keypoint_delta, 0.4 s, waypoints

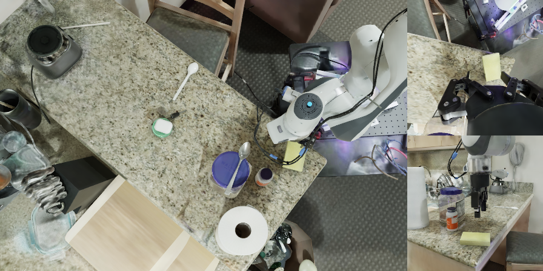R 282 1303 355, 6 100 3, 89 -4 -46, 87. Camera 1401, 0 96 27, 100 0 0

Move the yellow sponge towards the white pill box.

R545537479479497472495504513
